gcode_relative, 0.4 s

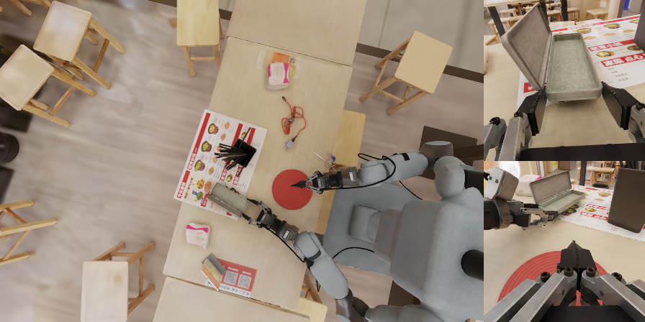R 445 -90 91, 86 36 -35, 39 -92 0, 0. L 613 45 24, 90 -24 -35, -26 -97 -1, 58. Camera 649 -46 1142, 2 -8 -100, -97 -26 0

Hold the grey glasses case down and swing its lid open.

T2 G91 G1 X2.3 Y0.5 Z-11.0 A-0.1 B0.0 C0.9 S43.3
